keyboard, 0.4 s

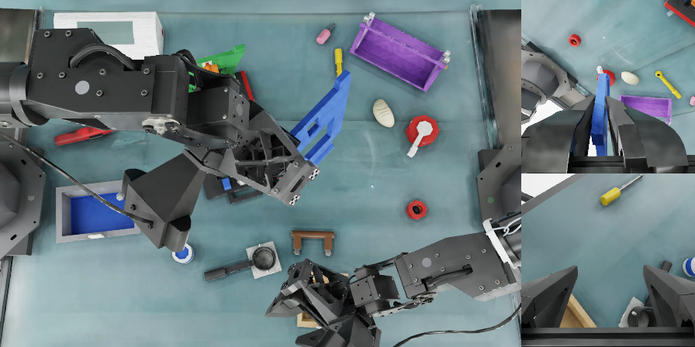R 41 671 -42, -66 69 -30, -68 -38 62, 57. L 22 490 147, 43 90 3, -67 30 68, 8. Camera 783, 0 97 26, 100 0 0

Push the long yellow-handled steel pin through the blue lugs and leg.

R> a19 f24 s24 k10 e13 L> x8
